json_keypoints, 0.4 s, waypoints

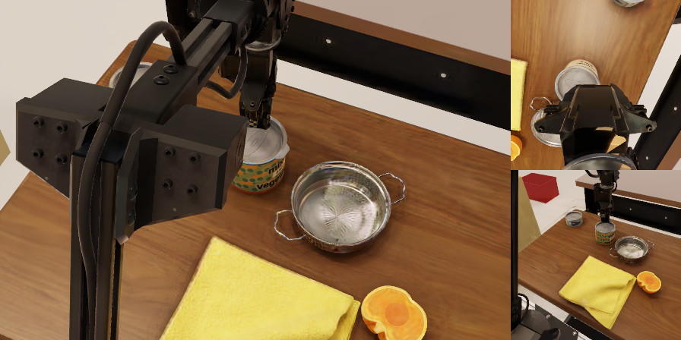R 397 52 83, 4 2 -100, 97 24 4, 33. Camera -17 -117 613, 52 22 -82, 39 -92 0
{"arm": {"points": [393.0, 50.3, 202.4, 371.8, 45.7, 81.5, 423.1, 58.6, 83.6]}}

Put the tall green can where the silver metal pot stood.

{"arm": {"points": [393.7, 49.8, 179.2, 370.4, 45.1, 58.5, 422.9, 57.9, 60.0]}}
